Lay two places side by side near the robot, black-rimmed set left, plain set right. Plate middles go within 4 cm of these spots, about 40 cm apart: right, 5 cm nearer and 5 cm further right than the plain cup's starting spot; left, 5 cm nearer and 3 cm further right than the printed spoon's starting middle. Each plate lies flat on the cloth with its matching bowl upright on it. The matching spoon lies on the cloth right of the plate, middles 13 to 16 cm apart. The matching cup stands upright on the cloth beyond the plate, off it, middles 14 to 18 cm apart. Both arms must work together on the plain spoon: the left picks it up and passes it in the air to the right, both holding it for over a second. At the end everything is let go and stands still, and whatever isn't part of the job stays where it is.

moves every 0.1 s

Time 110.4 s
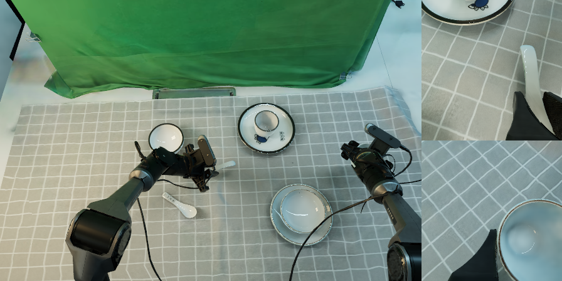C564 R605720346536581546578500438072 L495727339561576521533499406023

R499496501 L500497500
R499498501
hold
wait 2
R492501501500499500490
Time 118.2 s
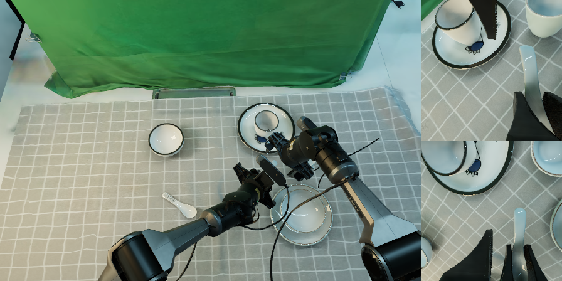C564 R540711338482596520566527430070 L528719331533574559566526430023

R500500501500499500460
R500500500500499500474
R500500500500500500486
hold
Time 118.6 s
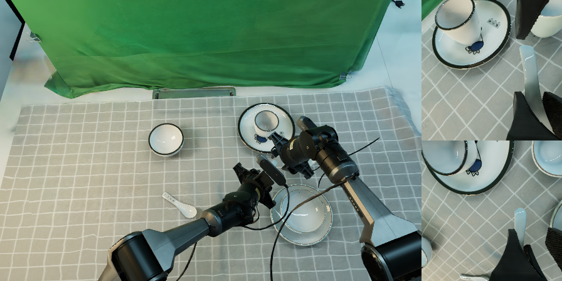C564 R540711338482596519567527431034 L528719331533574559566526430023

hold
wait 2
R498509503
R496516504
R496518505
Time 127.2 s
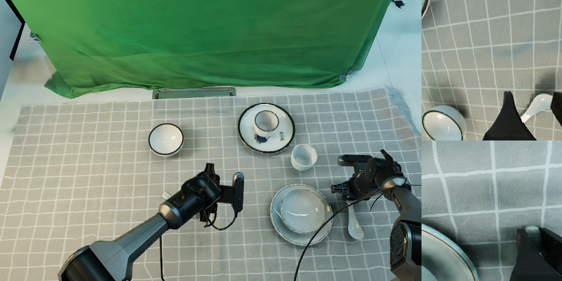C564 R595742322500600501600500498015 L492714316503596527489527404044

R502503498
hold
hold
hold
hold
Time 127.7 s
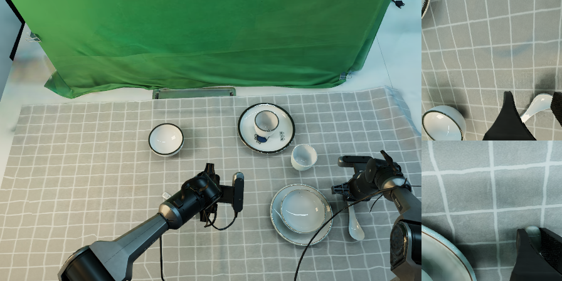C564 R595742321500600501600500498015 L492714316503596527489527404044

R500498500500500500540 L496503499499503503521
R500496500500500500540 L491506499498505505521
R500487500500500500540 L484510498497509509511
R499478500500500500523 L479514497496511513500
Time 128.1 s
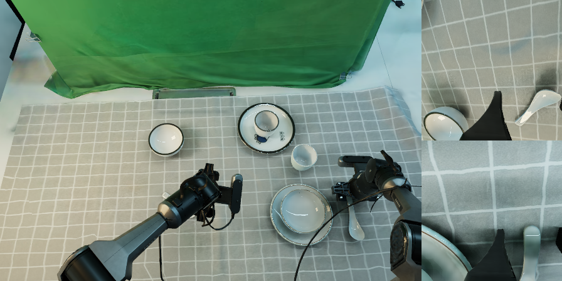C564 R595742321500600501600500498060 L490716316501597525483525405065

R499465501501500500508 L476516496495513515500
R498456502 L474518497495514516500
R492455508503498501500 L472518498496514516500
R485458514505495502500 L472517498496514516500
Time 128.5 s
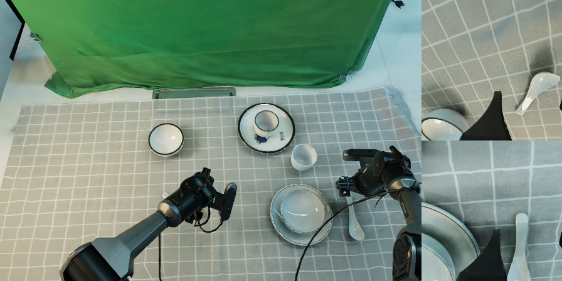C564 R595730322500600503600500499065 L483720315491597521466516407065

R478462519507492502500 L473517498496514517500
R472465522508490503500 L473517498496514517500
R469467525509489504500 L472517498496514517500
R467469526509489505500 L472517498495515517500
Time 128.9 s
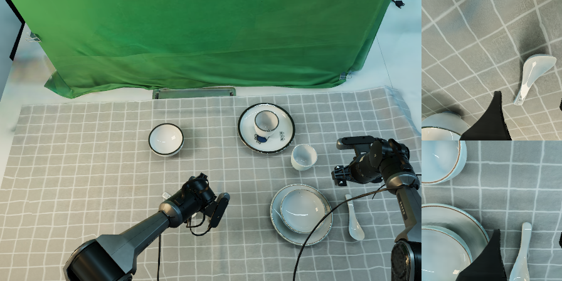C564 R588721330498599510599501510065 L475725313478596519451506413065

R466472527510488505500 L480512499497510512500
R465474528510488505500 L488507500498506507500
R464478529510487506500 L494503500499502504500
R463482529510487506500 L496502501499501503500
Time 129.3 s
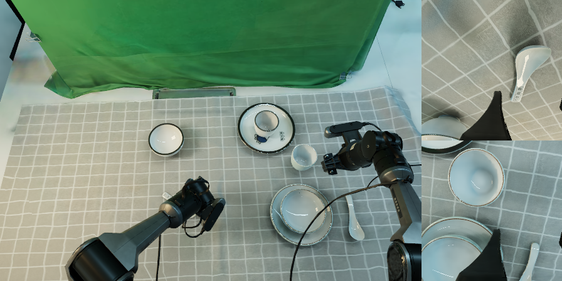C564 R578715338492598519597503524065 L472727313474595518445501416065

R462487529510487506500 L496502501500501503500
R462490532511487505500 L497502501500501503500
R461491534512487505500 L497501500
R461492535512486506500 L498501499
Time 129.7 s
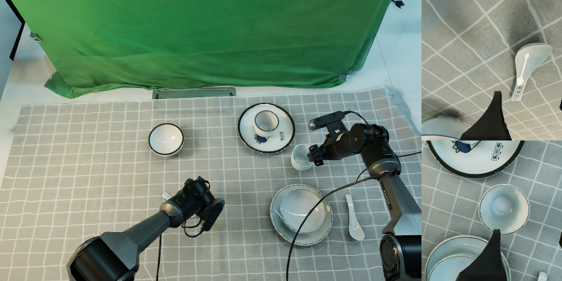C564 R568713347484595527592504539065 L471728313472594518444500417065

R461493534512486506500
R461493534512486506500
R462494534512487506500
R462494534513487506500
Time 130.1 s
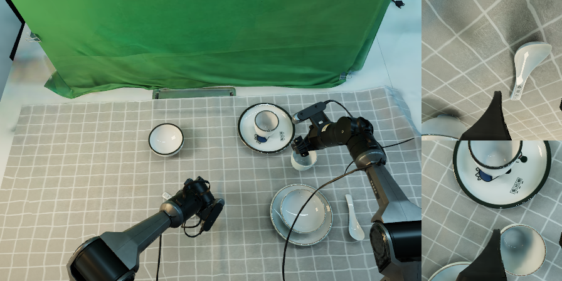C564 R557714357475591533585504553065 L471728313472594518444499417065

R472494524509491504500
R473494522509492504500
R475494520508493504500
R474494521509492504500
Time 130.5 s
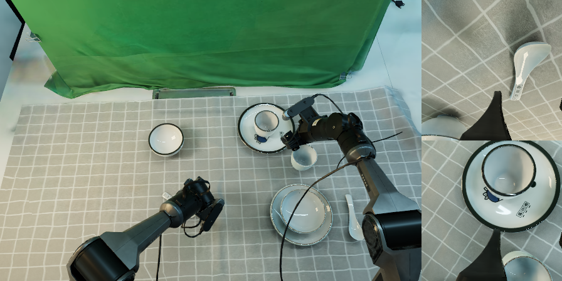C564 R550715363469587537579502561065 L471728313471594518444499417065

R480493516506494504500
R482492514506495504500
R482492513505496504500
R483492512505496504500
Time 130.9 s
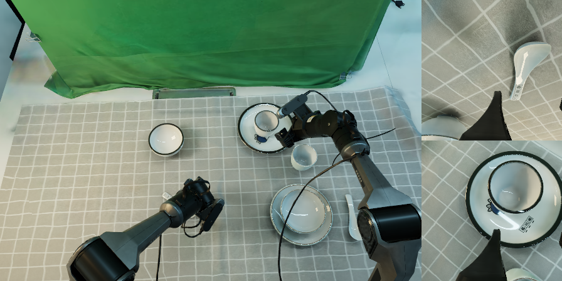C564 R546716367465585539576501565065 L471728313471594518444499417065

R484492511505496503500
R485492510505497503500
R485492510505497503500
R486492510505497503500
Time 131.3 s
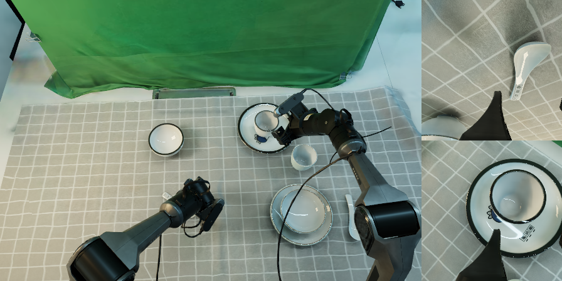C564 R544716369463584540573500568065 L471728313471594518444499417065

R486492510504497503500
R488491508503498503500
R490491505503499503500
R491491503502499503500
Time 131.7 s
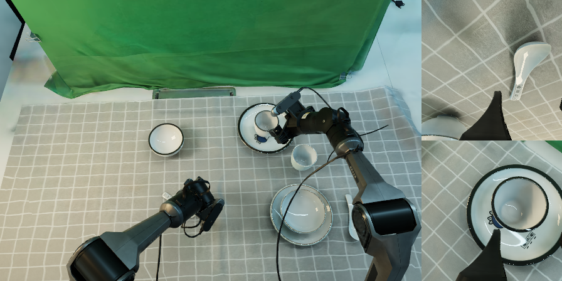C564 R542717370462583541572499569065 L471728313471594518444499417065

R492491503502500503500
R492491502
R493492502
R494492502
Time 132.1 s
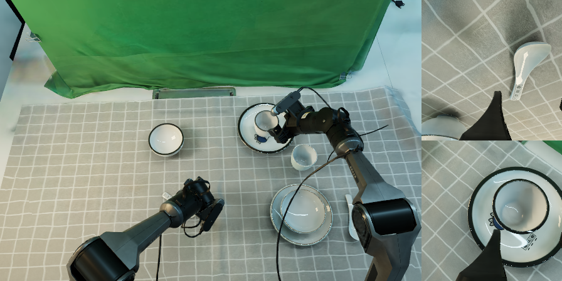C564 R541716371461582541572500569065 L471728313471594518444499417065

R496493502
R498495502
R499497501
R500498500
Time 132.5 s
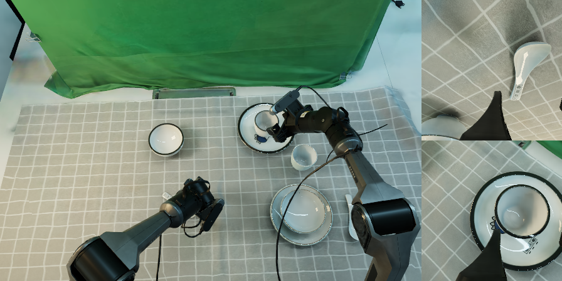C564 R540715371460581542572500570065 L471728313471594518444499417065

hold
hold
hold
R500499500500500500533 L500505501500500500468
R500499500500500500533 L499510502500501500468
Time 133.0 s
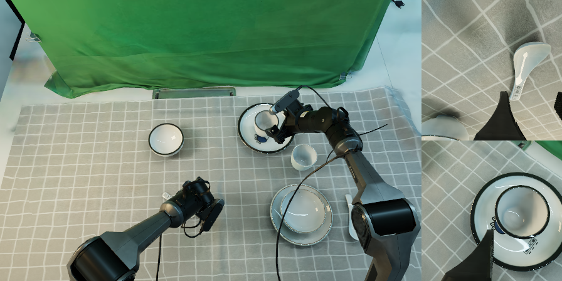C564 R540715371460581542572500570087 L470728313471594518444498417044

R496507505500500500520 L499515503500501499481
R492515510 L499518504
R489522513 L500518505
R488527513 L500516505
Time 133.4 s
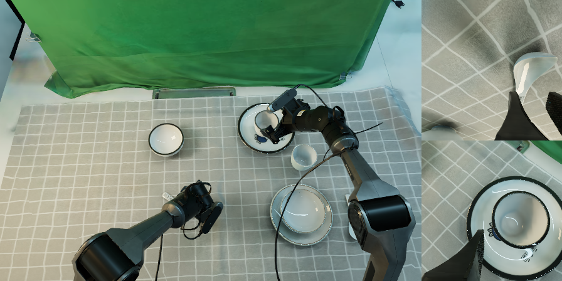C564 R538716374460581543572499569098 L470733313471594518443498418033

R489526511 L500513505
R493518507 L500508505
R495515506 L500507505
R496513506 L500506505
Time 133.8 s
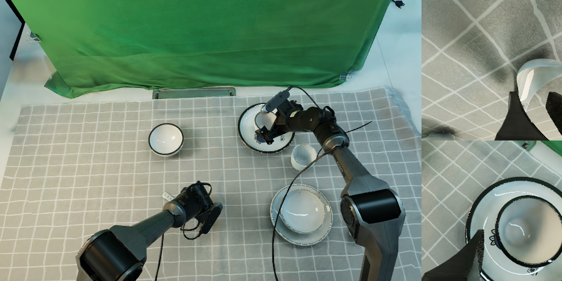C564 R535722376460581543572499570098 L470737313471594518443498418033

R495514506 L500506504
R495514504 L500506504
R495514504 L500506504
R496513504 L500506504
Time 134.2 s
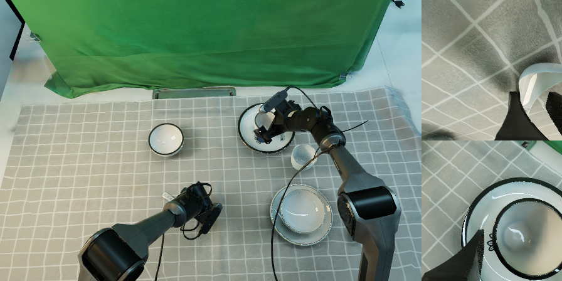C564 R534725378460581543572499570098 L469738313471594518443498418033

R496513504 L500506504
R496511503 L500504503
R497509501 L500503503
R498507500 L501501503
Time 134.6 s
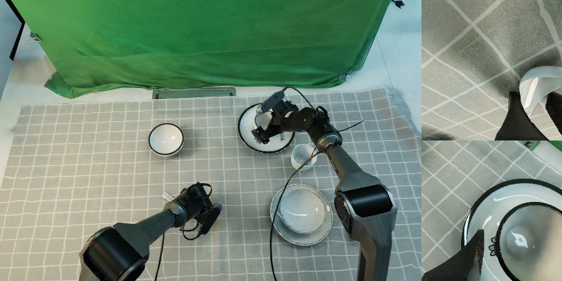C564 R533727379460581543571499570098 L469739313471594518443498418033

R499506500 L501501504
R500506500 L501501504
R500506500 L501501504
R500505500 L501500503
R500503500 L501500502
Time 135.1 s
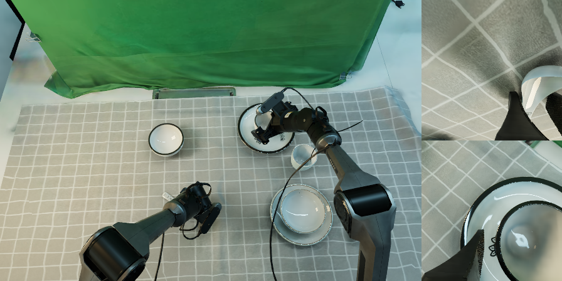C564 R533728379460581542572499570098 L469740314472594518443499418033

hold
hold
hold
R500500500500500500460 L500500500500500500466
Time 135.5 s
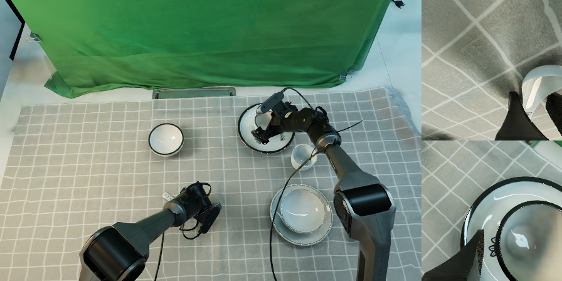C564 R533728379460581542572499570091 L469740314472594518444499417029

R500500500500500500460 L500500500500500500466
R500500500500500500460 L500500500500500500476
R500500500500500500460 L500500500500500500476
R500500500500500500460 L500500500500500500476
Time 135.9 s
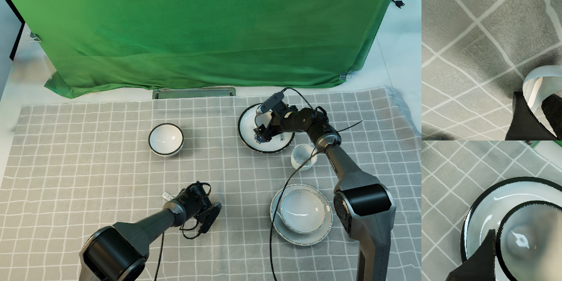C564 R533728379460581542572499570075 L469740314472594518443499418024

R500500500500500500460
R500496500 L500495500
R500491500 L500490500
R500481500 L500480500
R500473499 L500471500
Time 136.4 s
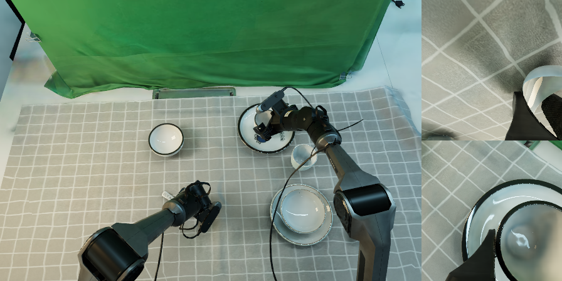C564 R532726379459581542572501569075 L469737315472594519443499418024

R501467498 L500465500
R501462497 L500464498
R501470498 L500475497
R501480498 L499485497
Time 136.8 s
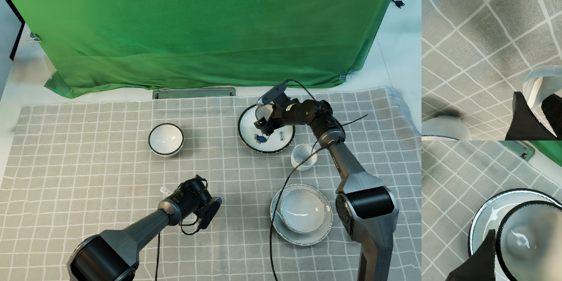C564 R532718379459581542572501569075 L469729315472594519443500418024

R502489498 L500493497
R502492498 L500494497
R502492498 L501494498
R502492498 L501494498
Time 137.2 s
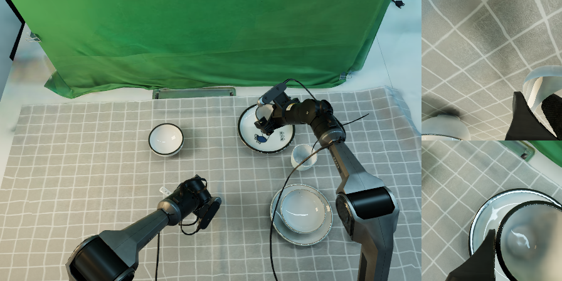C564 R532718379459581541572501569075 L469728315472594519443499418024

R501492499 L501495498
R501495500 L500497499
R500498500
hold
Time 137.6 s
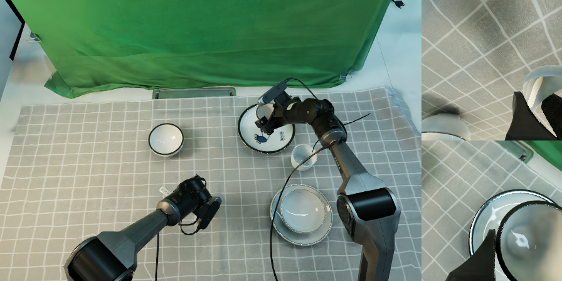C564 R533716379460581542572500570075 L469727315472594519443499418024

hold
L508501498500505501490
L515501496500509501490
L525502493500516501490
L531504490500520501490
L535505490500523500490
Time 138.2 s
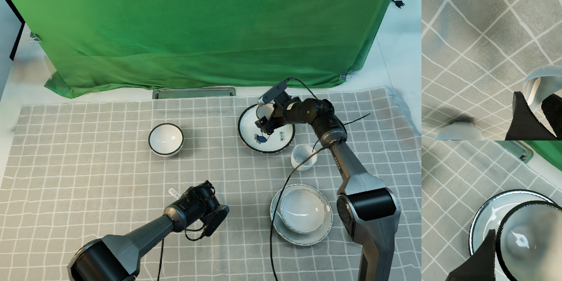C564 R533716379460581542572500570075 L475727312474594521434498425024

L538506491501524500490
L539506492501525500490
L539506492501525500490
L539507492501525500490
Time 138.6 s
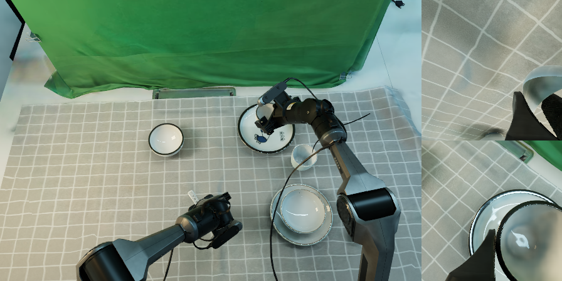C564 R533716378460581542572500570075 L486728308480594526417498444024

L539506492502525500490
L539506492502525500490
L539506491502525500490
L539506491501525500490
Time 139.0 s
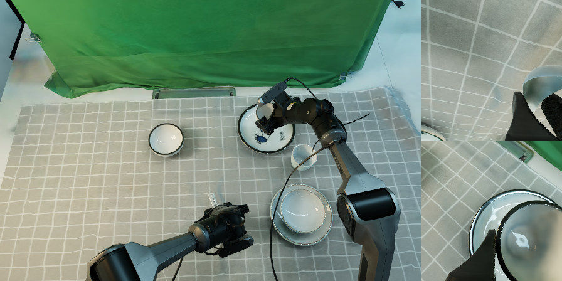C564 R533716378460581542572500570075 L499729304489594531405499470024

L540506490501525500490
L537510491501523500490
L532513492501520500490
L526514493501517500490
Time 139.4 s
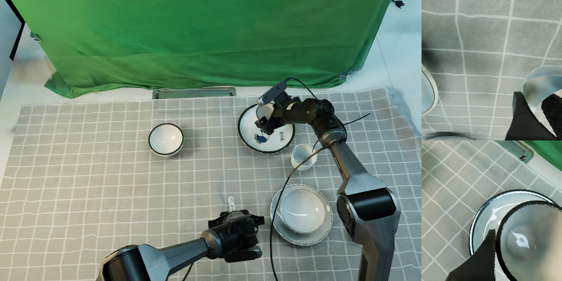C564 R533716378460581542572500570075 L508730302496594533400499491024

L517511496501511500490
L511512498501507500490
L507514500501504500490
L506515500501503500490
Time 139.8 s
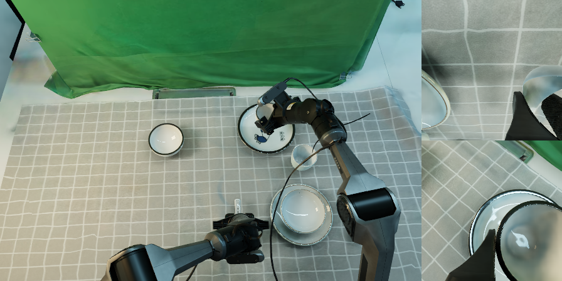C564 R533716378460581542572500570075 L512734301498594533400499499024

L505515500
L503515499
L502515499
L502516498
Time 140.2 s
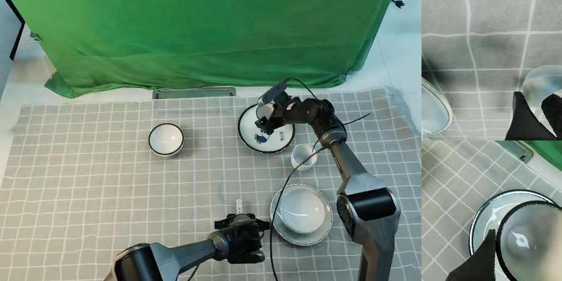C564 R533716378460581542572500570075 L513736301499594534400499500024

L501515498
L500512498
L500509498
L500508498
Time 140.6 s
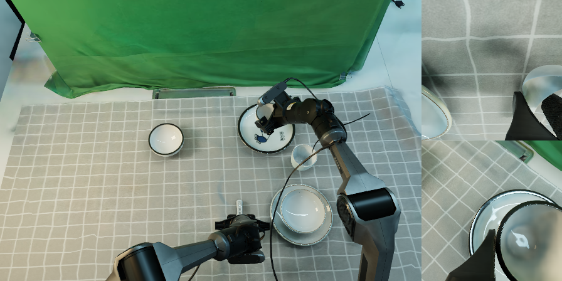C564 R533716378460581542572500570075 L513738301499594534400499501024

L500507498
L500507498
L500506498
L500504499
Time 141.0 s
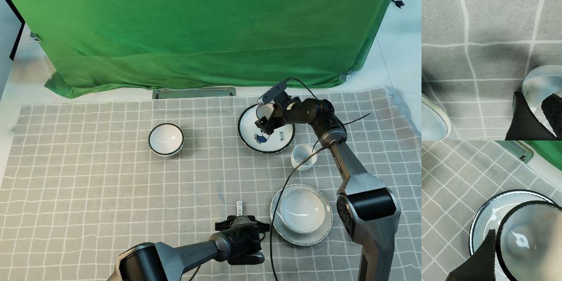C564 R533716378460581542572500570075 L513739301499594534400498501024

L500502500
hold
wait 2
L499498500500501500514
L499496499500501500512
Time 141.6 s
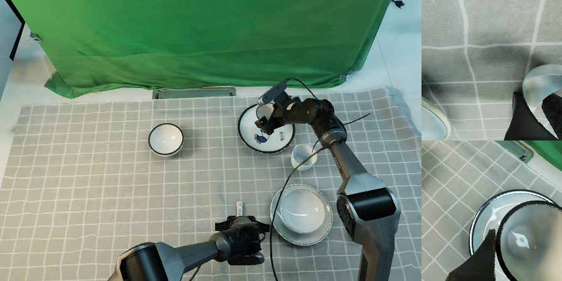C564 R533716378460581542572500570075 L513740301499594534400498501030

L499487498500501500510
L500478497
L499467496
L498459496
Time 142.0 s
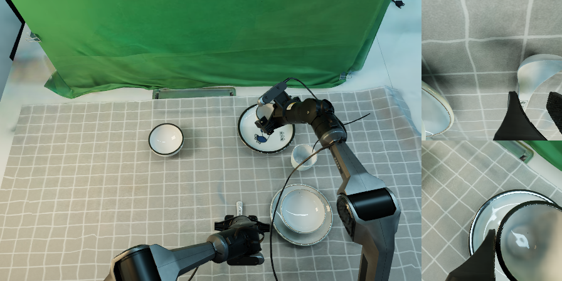C564 R533716378460581542572500570075 L513734300499594535400498502035

R495500497500501500490 L488462501499495499500
R490501494500502500490 L477469505499492500500
R483502490500505500490 L466479509499488500500
R477505486500506500490 L459487512499486501500
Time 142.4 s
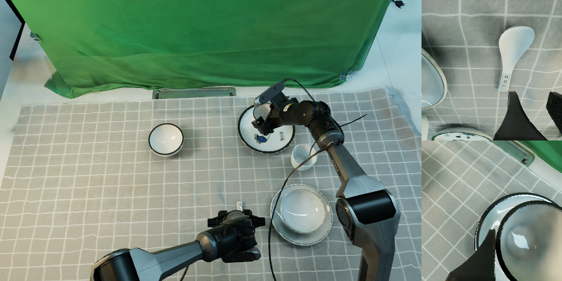C564 R530715378460581544573499568075 L509726301499594535400500497035

R474508484499507500490 L456492512499485501500
R475508484499507500490 L456494512499485501500
R476507484499508501490 L457494512499485500500
R476507484499508501490 L457494512499485500500
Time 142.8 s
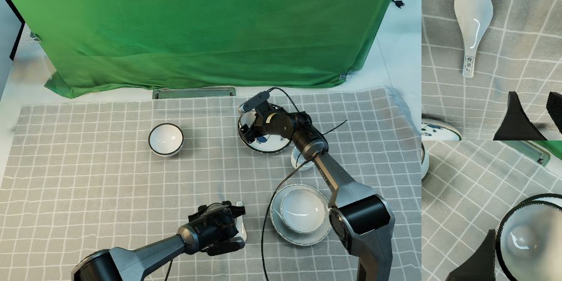C564 R519716371463581546578500562075 L494724306492594534402499480035

R477506485500508500490 L457494512499485500500
R477506485500508500490 L457494512500485500500
R477506485500508500490 L458494511500485500500
R477507485500508500490 L458495511500485500500
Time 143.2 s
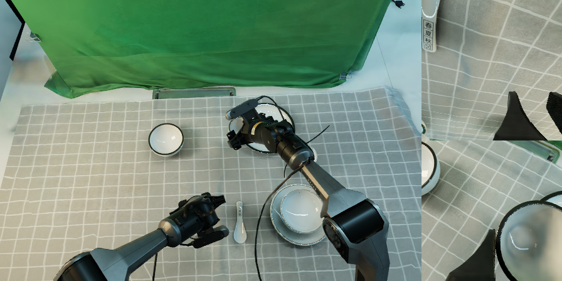C564 R511717366468581549584500555075 L481723310487594532406499465035

R476507484500507500490 L458494512500485501500
R476506484500507500490 L457494512500485501500
R476506484499507500490 L457494512500485501500
R476506485499508500490 L456494512500485501500
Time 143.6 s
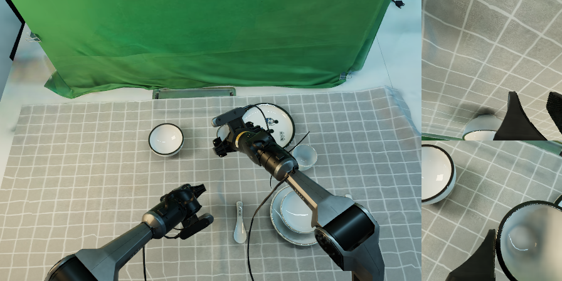C564 R503717361471581551588501548075 L468722314482594530413499451035

R477506485499508500490 L456494511499486501500
R477508485499508499490 L456494511499486501500
R477510485499507499490 L457494510499486501500
R477511485499507498490 L458494509499486501500
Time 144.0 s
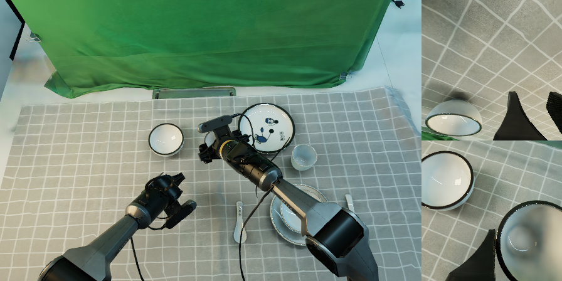C564 R494717356474580554591502541075 L454721319476594526422498437035

R478511485498507498490 L458494509499486500500
R478510485498508498490 L459493510500487500500
R478510485499508498490 L460492511500487500500
R478511485499508498490 L461491513500487500500
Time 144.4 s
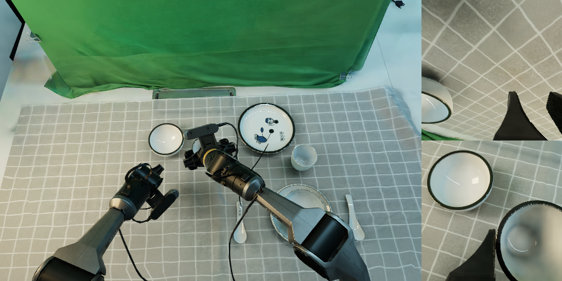C564 R485718350478580556594502534075 L441720322472593523433498426035

R479513485499508498490 L461492513500486500500
R479515485499508497490 L460494512500486500500
R484519489499506497490 L463495510499487500500
R490522492499505497490 L468495509499489499500
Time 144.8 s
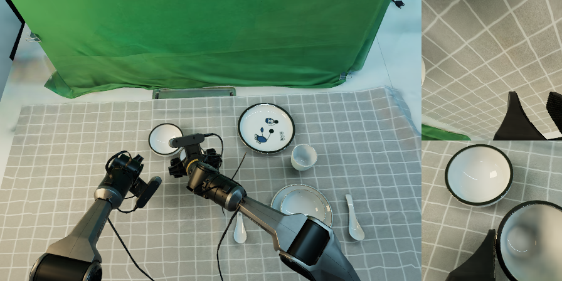C564 R477720345482580557596503527075 L428719326468593519444498417035

R495523495499504497490 L474495508499491499500
R500518499499503497490 L484497505499494499500
R503516501499502497490 L487497503499495499500
R504515501500501497490 L488497503499495500500
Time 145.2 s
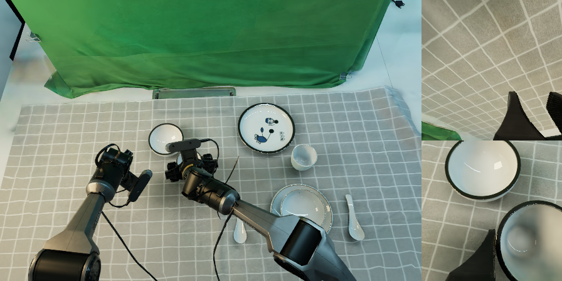C564 R475724344483581556597503525075 L422718328467593517450498413035

R504516501500501497490 L487497503499495500500
R503517501 L488497503499496499500
R503518501500500497490 L489497502499496499500
R504519500499499497490 L490497502499496499500
